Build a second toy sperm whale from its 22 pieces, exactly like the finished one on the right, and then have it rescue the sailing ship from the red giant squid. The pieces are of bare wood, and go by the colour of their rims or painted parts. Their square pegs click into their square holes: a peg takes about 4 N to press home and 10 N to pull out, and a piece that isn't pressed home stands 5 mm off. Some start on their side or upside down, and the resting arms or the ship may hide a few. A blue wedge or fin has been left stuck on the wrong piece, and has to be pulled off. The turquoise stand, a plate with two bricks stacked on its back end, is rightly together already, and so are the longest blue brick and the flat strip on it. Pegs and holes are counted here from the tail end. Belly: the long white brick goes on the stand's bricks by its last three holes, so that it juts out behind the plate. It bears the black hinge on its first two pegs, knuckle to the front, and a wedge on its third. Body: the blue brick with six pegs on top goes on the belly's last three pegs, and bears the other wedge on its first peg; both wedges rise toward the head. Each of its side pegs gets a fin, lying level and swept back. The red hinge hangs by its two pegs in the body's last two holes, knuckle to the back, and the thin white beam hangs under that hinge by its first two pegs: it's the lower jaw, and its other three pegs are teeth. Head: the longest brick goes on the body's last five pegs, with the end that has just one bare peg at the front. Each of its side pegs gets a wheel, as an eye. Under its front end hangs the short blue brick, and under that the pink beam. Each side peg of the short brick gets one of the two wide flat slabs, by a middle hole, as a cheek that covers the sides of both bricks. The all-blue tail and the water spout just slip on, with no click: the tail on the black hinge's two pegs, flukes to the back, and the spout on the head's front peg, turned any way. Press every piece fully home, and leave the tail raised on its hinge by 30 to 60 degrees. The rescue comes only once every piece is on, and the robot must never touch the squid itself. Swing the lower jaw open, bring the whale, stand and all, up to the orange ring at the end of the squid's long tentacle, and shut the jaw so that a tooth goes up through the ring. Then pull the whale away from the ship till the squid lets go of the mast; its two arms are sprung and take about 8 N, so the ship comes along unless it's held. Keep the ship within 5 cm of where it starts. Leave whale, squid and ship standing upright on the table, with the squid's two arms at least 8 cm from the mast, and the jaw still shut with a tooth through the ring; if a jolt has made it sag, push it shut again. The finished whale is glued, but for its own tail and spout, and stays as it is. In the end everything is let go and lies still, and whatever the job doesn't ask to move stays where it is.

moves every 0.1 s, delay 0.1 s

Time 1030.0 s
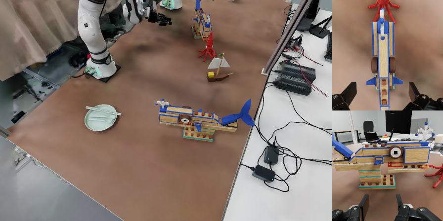C555 R506690592595530511511500401050e432571516 L565652589497600495401497490088e523558701

L503499498501498498500
L503499498501498498500
L503499498501498498500
L502500498
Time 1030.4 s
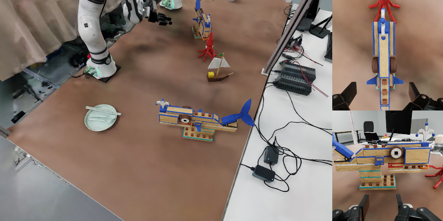C555 R506690592595530511511500401050e432571516 L566652589498600496401498489088e523558701

L501500497
L500501497
L500502498
L501502498
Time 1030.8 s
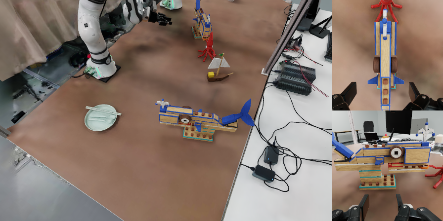C555 R506690592595530511511500401050e432571516 L566652589499600496401498488088e523558701

L501502498
L501502498
L501502498
L501502498
L501501499
hold
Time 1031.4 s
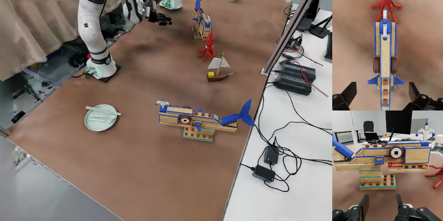C555 R506690592595530511511500401050e432571516 L566652589499600496401499488088e523558701

hold
hold
hold
hold
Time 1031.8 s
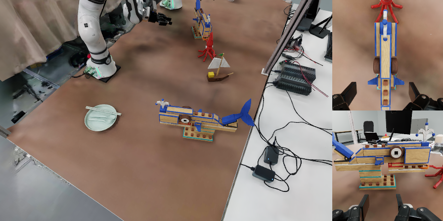C555 R506690592595530511511500401050e432571516 L566652589499600496401499488088e523558700

hold
hold
hold
hold
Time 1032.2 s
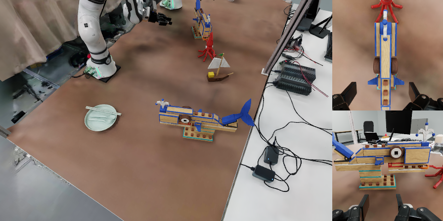C555 R506690592595530511511500401050e432571516 L566652589499600496401499488088e523558700

hold
hold
hold
hold
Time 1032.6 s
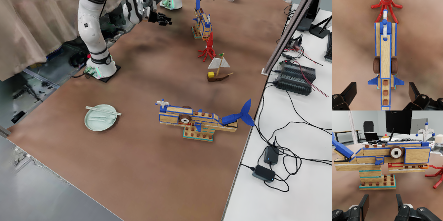C555 R506690592595530511511500401050e432571516 L566652589499600496401499488088e523558700

done
